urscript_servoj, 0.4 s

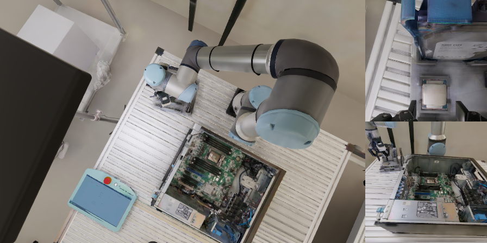R joints 1 -84 129 -137 -93 -102, 120 -427 70, -6 -2 -100, -20 98 0, 58. Camera 290 -248 1028, -7 -2 -100, -42 91 1
servoj([0.0219, -1.4631, 2.2483, -2.3852, -1.6240, -1.7800])
rq_move(88)

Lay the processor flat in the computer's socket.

servoj([0.0114, -1.4289, 2.2692, -2.4433, -1.6302, -1.7844])
rq_move(89)
